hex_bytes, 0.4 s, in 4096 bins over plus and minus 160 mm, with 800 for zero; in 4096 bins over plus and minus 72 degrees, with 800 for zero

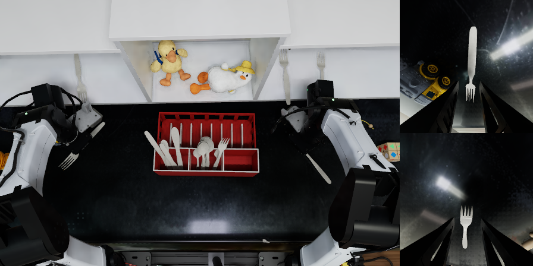R 293 816 193, 8 100 -6, 80 -3 60, 42. L -372 793 204, -12 99 9, 77 15 -62, 35. Camera 848, -2 96 27, 100 2 0

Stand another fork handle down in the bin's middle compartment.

80A7F38877FF7F87FD8798008008008008008009C3
